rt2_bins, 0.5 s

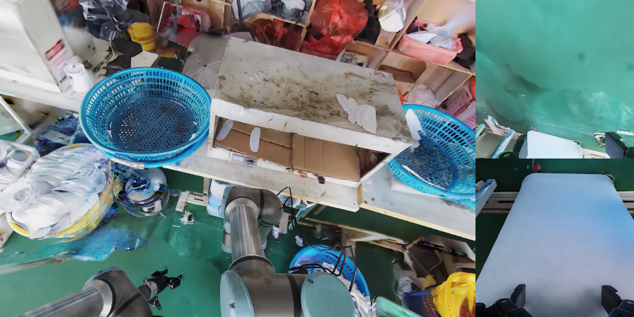R 560 -410 355, 63 -36 -69, 50 86 0, 88. L 298 12 240, 30 -61 -73, 61 71 -35, 88. Camera 62 -60 1703, 48 -29 -83, -33 -93 13

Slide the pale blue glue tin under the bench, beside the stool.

0 132 126 129 128 128 128 0 128 128 128 128 128 128 0
